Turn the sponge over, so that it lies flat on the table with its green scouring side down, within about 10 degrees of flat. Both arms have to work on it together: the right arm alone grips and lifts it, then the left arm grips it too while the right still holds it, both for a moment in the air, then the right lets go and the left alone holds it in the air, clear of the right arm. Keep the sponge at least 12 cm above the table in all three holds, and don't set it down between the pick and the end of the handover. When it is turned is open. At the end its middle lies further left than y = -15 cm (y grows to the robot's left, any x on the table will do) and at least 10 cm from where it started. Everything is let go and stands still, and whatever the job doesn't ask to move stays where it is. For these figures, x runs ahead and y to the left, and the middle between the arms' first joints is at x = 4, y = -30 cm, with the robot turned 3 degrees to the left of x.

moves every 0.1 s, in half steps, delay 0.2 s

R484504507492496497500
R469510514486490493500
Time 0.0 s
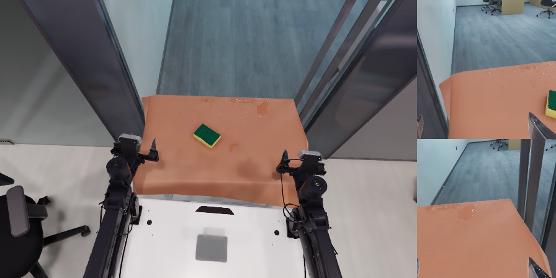C561 R586696348506518598599508492085 L443694360518519596598499481084

R451506523481486487500
R442502528479484485500
R438502530477482483500
R440504532475482484500
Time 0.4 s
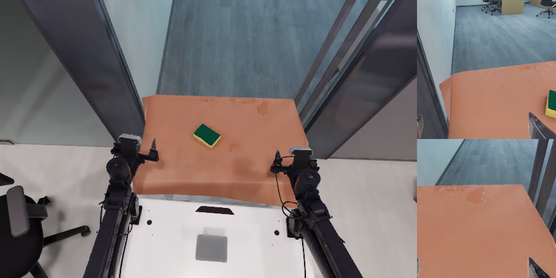C561 R576701351498534594600501502085 L443694360518519596598499481084

R438506532473482484500
R436510530473482484500
R436516528471482484500
R438518528471482484500
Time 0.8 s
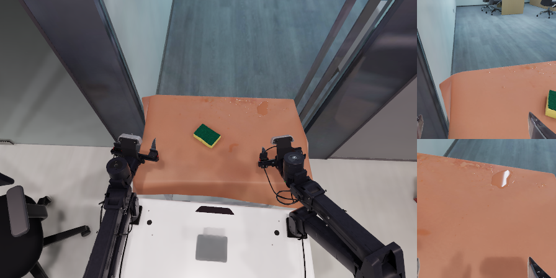C561 R563703357490553584598492516085 L443694360518519596598499481084

R437516526469480484500
R435518524469478484500
R435520522467478484500
R435522520467478482500
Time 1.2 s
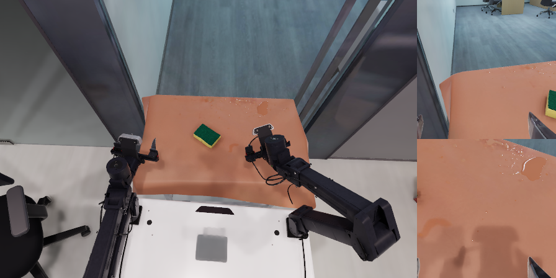C561 R551706363487570571594487531085 L443694360518519596598499481084

R435522520467478482500
R435522518467478482500
R437520518467478482500
R437520516465476484500
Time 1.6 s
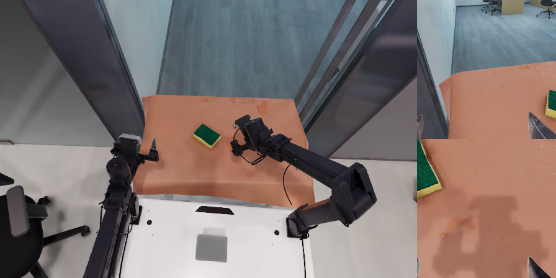C561 R537710369487584552587485546085 L443694360518519596598499481084

R439522516465476482500
R439522514465476482500
R441520512465478482500
R446518509465478482500
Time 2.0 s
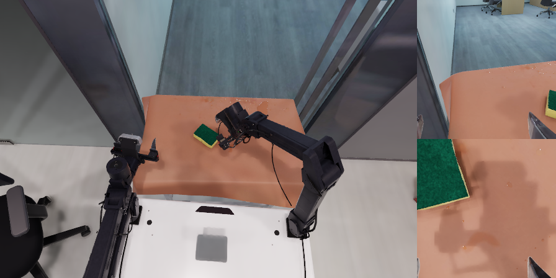C561 R524714375490594532578487561085 L443694360518519596598499481084

R470512500475486488500
R478510495477488489500
R474504500479488489500
R472506500481488491500
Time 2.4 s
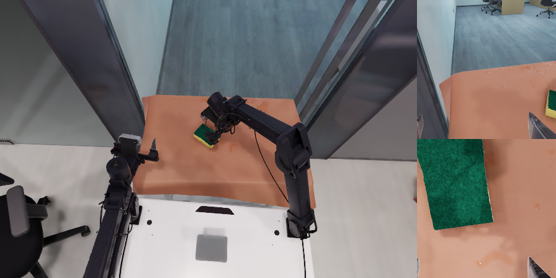C561 R515717379495599516571492570085 L443694360518519596598499481084

R480506493481488491500
R490502493488492493500
R494502492490494493500
R492500495490494495500
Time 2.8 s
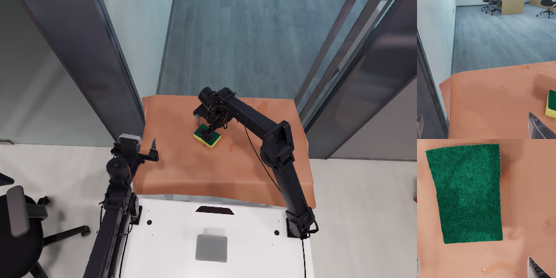C561 R510719381499600507567496574085 L443694360518519596598499481084

R490500495490494495500
R492500493488494495500
R492500493490494495500
R495500490490494495500
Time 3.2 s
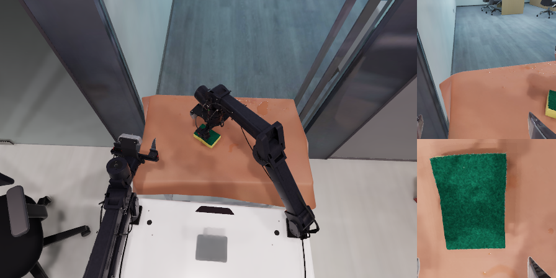C561 R507720382501600503564497576085 L443694360518519596598499481084

R499498488492496497500
R503496486494498498500
R503496490
R502494492
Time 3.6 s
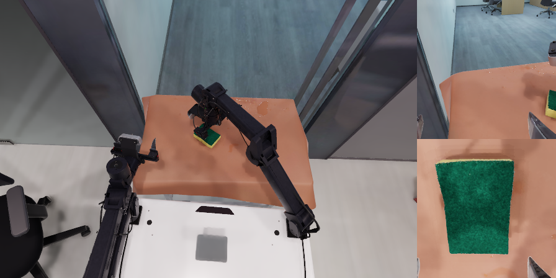C561 R506721382503600499563499578085 L443694360518519596598499481084

R500490494
R500490494
R502492494
R500492496
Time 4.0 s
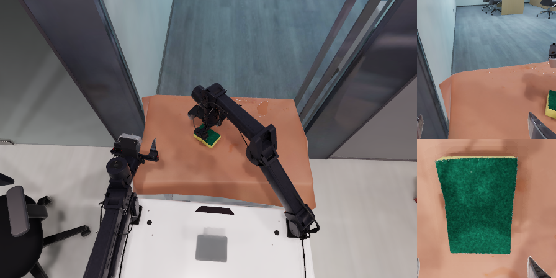C561 R506721382503600498563499578085 L443694360518519596598499481084

R500494498
hold
hold
hold
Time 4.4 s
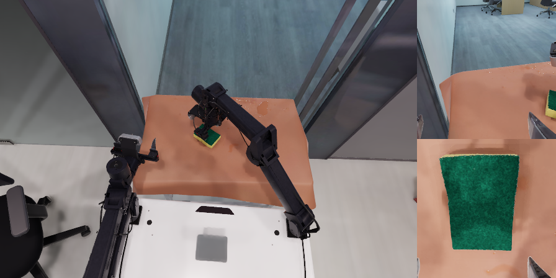C561 R506720381503600498563500578085 L443694360518519596598499481084

R498516504
R499530510
R497544512
R499554512
R498544508
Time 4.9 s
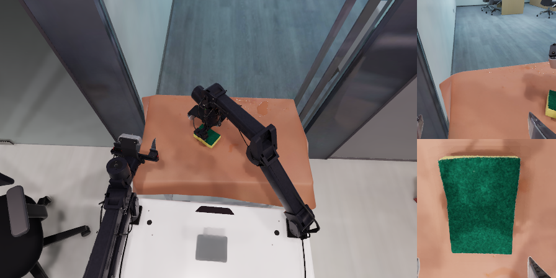C561 R506723382502600499562499578085 L443694360518519596598499481084

R498536506
R500534504
R500534504
R498524506
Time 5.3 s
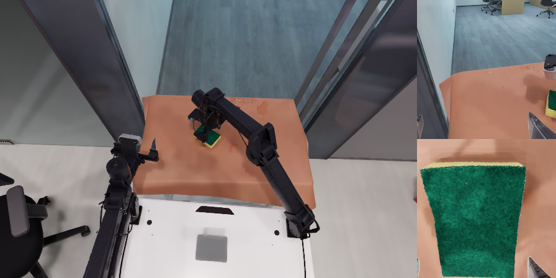C561 R506731382503600498562500578085 L443694360518519596598499481084

R500520506
R500522504
R500520504
R500520506
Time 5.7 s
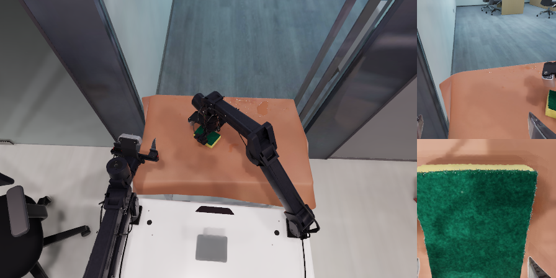C561 R506734382503600498562500578085 L443694360518519596598499481084

R502518504
R502512504
R502508504
R500506504
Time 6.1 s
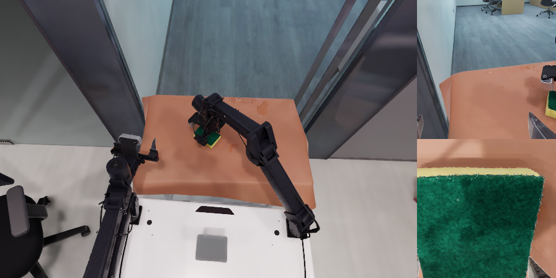C561 R506736382503600498562500578085 L443694360518519596598499481084

R502506504
R502506502
R500504502
hold
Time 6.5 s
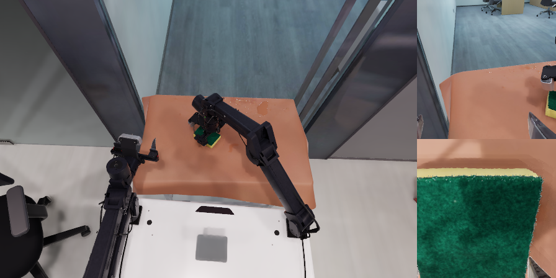C561 R506736383502600499563500578085 L443694360518519596598499481084

hold
R502502498
hold
hold
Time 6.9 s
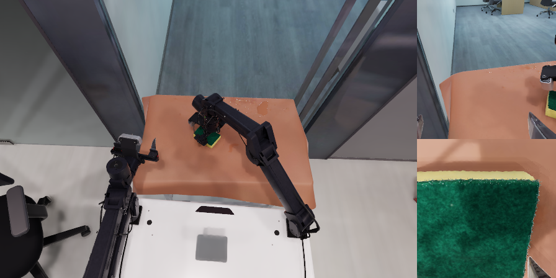C561 R506737383502600499563500578085 L443694360518519596598499481084

R502502498500500498473
R500502498500500498473
R500500500500500500484
R500500500500500500495
R500500500500500500495
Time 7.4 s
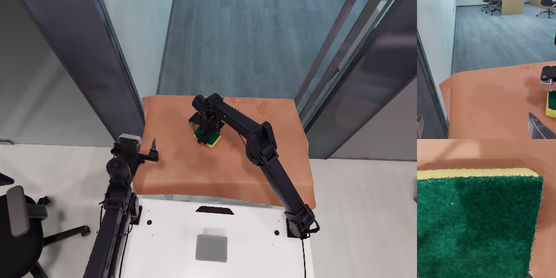C561 R506737383503600498563500578062 L443694360518519596598499481084

R500500500500500500495
R500478500500500502504 L512498501500508500500
R502456498502498504500 L524498503502518498500
R500448498509496517500 L540492506504530496500
R498446500514492533500 L551486507506536496500
R490448507519490543500 L554482505508540498500
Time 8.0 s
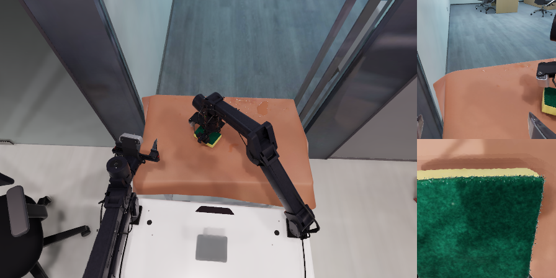C561 R507733381501600498562500579062 L446695361527520594596497473084

R489450511521488545500 L554480505510540497500
R491452509521488543500 L554480505510540495500
R486452505521488545500 L554478505510540495500
R488450501521486545500 L554478505510540495500
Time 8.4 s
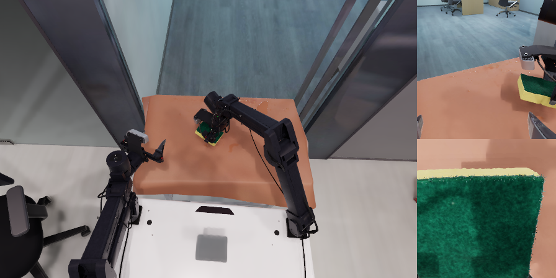C561 R508725380477597507557507582062 L456694362549518585587494451084

R490450501521486545500 L554474505512540495500
R490448501521486545500 L554474503512540495500
R492448498521488545500 L554476503512542497500
R494448496521488545500 L554478503510542497500
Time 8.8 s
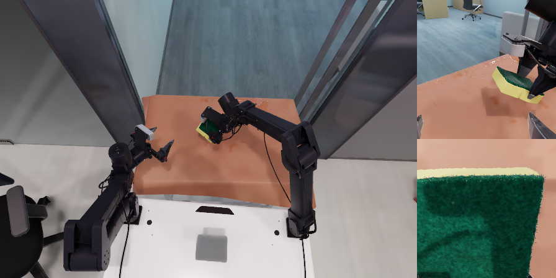C561 R508718378453587514549512587062 L466693363569515571573492432084

R494448494523486545500 L554480501510540495500
R494448492523486545500 L552482499510540495500
R495446490523486545500 L550482501510540495500
R499444488523486545500 L550484501508540496500
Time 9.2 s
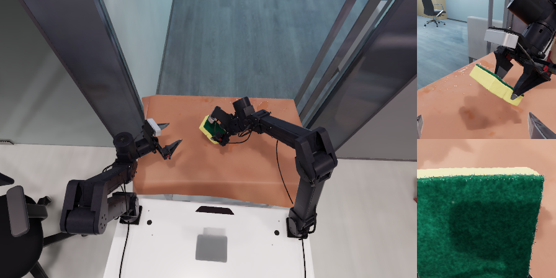C561 R510712376432571519540514590062 L475691364584511552553492416084

R499444488523486545500 L552486499506540496500
R501444486523486545500 L550488497506540496500
R503446482523486545500 L550488497506540496500
R505446480523486545500 L548490497506540494500
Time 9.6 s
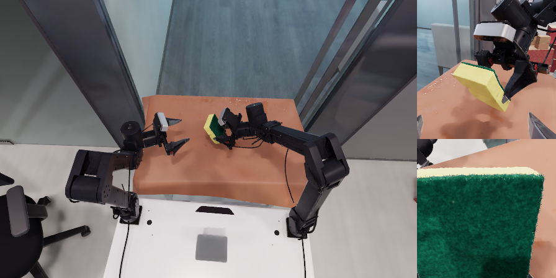C561 R511706372416550521531513594062 L485689365595507530531494405084

R507446480521486543500 L544490497504538496500
R503456486516490531500 L528492496502526498500
R503460488516492525500 L524494497502522498500
R505468488513492523500 L524498497500522498500
